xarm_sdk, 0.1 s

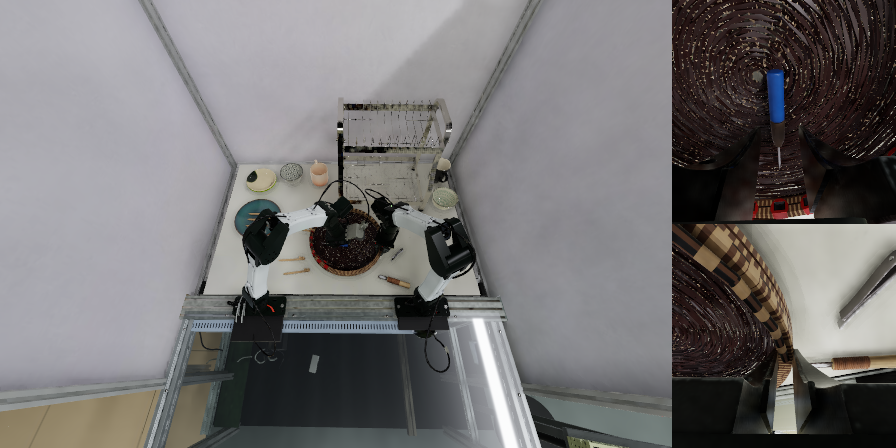R 218 -168 46, -1 0 -100, -44 -90 0, 14. L 264 17 35, -4 -33 -94, -100 9 1, 36. Camera -190 -4 979, 50 2 -87, 1 -100 -2
right.set_servo_cartesian([218.5, -167.9, 46.3, -180.0, 0.6, -26.0])
right.set_gripper_position(130)
left.set_servo_cartesian([264.0, 16.9, 35.1, 179.1, -19.3, -94.7])
left.set_gripper_position(344)

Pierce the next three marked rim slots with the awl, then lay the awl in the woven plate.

right.set_servo_cartesian([213.7, -175.3, 44.3, -182.2, 0.6, -26.6])
right.set_gripper_position(0)
left.set_servo_cartesian([265.3, 20.0, 19.6, 179.0, -19.3, -94.6])
left.set_gripper_position(346)
